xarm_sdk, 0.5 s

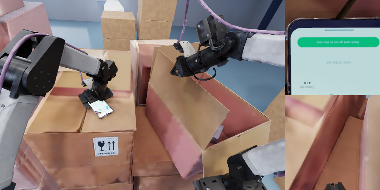R 347 -189 235, 62 35 -70, 37 -92 -13, 0. L 442 133 14, 33 24 -91, 55 -84 -2, 89. Camera -117 33 520, 75 -18 -64, -16 -98 8
right.set_servo_cartesian([346.8, -189.2, 235.1, -169.4, -44.5, 14.5])
right.set_gripper_position(0)
left.set_servo_cartesian([441.6, 133.1, 13.8, -178.5, -24.3, 32.7])
left.set_gripper_position(841)

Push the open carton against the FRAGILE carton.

right.set_servo_cartesian([366.5, -222.7, 248.2, -142.6, -41.9, -3.3])
left.set_servo_cartesian([426.8, 156.9, 106.0, -179.6, -24.3, 33.2])
left.set_gripper_position(846)
